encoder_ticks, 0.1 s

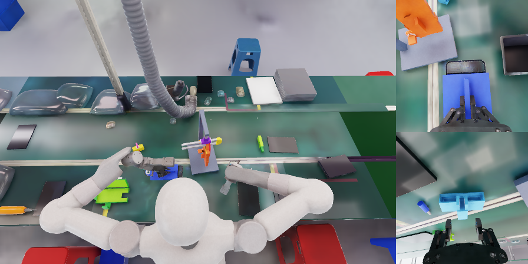R joints 111 62 -132 -126 -32 14 68, 397 -281 78, 44 -25 -87, 50 87 1, 42. L joints -90 66 89 -118 -42 35 -54, 353 111 175, 10 -56 -82, -99 3 -14, 8. Camera -97 -16 1244, 55 -3 -84, -4 -100 2
3311,2750,546,615,1689,2211,2825,42,1023,2802,3058,705,1566,2448,1433,8

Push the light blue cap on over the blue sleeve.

3295,2742,543,632,1684,2214,2810,42,1023,2802,3058,705,1566,2448,1433,0
